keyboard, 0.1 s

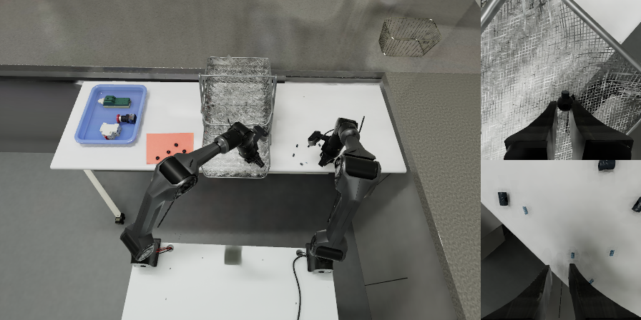R 346 944 512, -4 100 -6, 65 8 76, 17. L 45 916 505, 18 98 11, 65 -3 -76, 14. Camera 978, 0 88 48, 100 0 0

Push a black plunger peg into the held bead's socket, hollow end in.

R> f1 x1 L> x14
